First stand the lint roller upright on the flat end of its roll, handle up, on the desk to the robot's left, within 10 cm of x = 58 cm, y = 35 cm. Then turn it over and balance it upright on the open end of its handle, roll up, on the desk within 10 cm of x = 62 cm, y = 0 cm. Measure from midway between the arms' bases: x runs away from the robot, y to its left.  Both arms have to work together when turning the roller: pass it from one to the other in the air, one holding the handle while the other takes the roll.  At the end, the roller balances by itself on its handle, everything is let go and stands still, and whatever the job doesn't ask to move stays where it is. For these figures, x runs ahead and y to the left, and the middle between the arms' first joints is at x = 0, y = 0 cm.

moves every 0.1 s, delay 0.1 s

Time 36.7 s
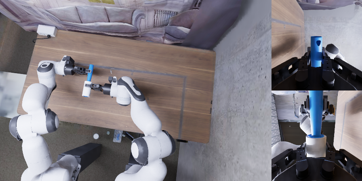C579 R419806318401499515499600500046e522728229 L426806342599500486500400501028e376738256

R500500498
R500500498
R500500498
R500500498
R500500498
R500500498
R500500498
R500500498
R500500498
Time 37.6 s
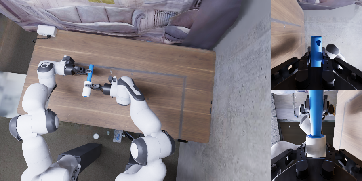C579 R419806318401500515500600500046e522728229 L426806342599500486500400501028e376738256

hold
hold
L500501500500500500540
L499501500500500500540
L499500500501500500540
L499500500501500500540
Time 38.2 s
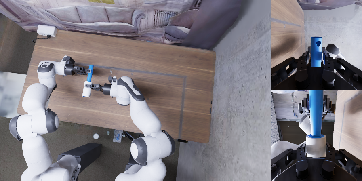C579 R419807317401501513501600500046e522728229 L426806342599499486500400501051e376738256

R509498500 L496500501501500500534
R516498500 L494500501501500500521
R530499500493501502490 L486500502501500500508
R542499500486501502490 L479500503
R546500502474502504490 L469500503
